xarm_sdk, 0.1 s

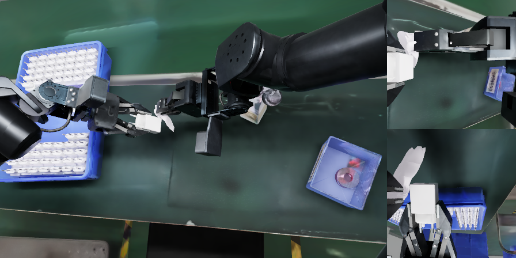R 370 -3 180, 1 87 -50, 0 50 87, 9. L 334 45 178, 0 -67 -74, -100 1 0, 36. Camera 160 -194 715, 28 20 -94, 5 -98 -19
right.set_servo_cartesian([369.8, -3.5, 180.3, 120.0, 0.5, 179.6])
right.set_gripper_position(71)
left.set_servo_cartesian([333.6, 44.5, 178.5, -179.9, -42.2, -90.6])
left.set_gripper_position(290)

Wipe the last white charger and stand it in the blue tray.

right.set_servo_cartesian([355.8, -0.6, 181.5, 119.7, 0.3, 179.8])
right.set_gripper_position(0)
left.set_servo_cartesian([335.0, 46.4, 177.4, -179.8, -41.9, -90.4])
left.set_gripper_position(0)
